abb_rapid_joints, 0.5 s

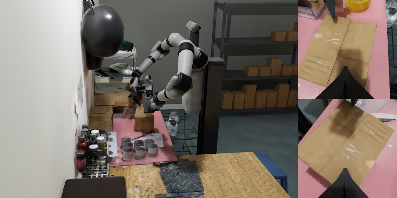R joints -38 67 -65 -100 7 -25 -59, 301 -149 139, -28 62 -73, 89 46 5, 0. L joints -39 56 -87 -122 24 12 -7, 256 -33 144, 13 -76 -64, -99 -14 -2, 0. Camera 453 1796 897, -10 -93 -34, -99 11 0
T_ROB_R: MoveAbsJ [-38.3,67.2,-65.3,-100.1,7.0,-24.9,-58.9], vmax, fine, tool0;
T_ROB_R: g_MoveTo 0.0;
T_ROB_L: MoveAbsJ [-39.3,55.8,-87.3,-122.1,23.7,12.0,-6.9], vmax, fine, tool0;
T_ROB_L: g_MoveTo 0.0;

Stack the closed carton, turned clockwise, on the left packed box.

T_ROB_R: MoveAbsJ [-39.3,57.6,-60.5,-92.4,2.2,-31.6,-70.2], vmax, fine, tool0;
T_ROB_L: MoveAbsJ [-35.7,56.8,-90.5,-125.4,23.3,12.4,2.1], vmax, fine, tool0;
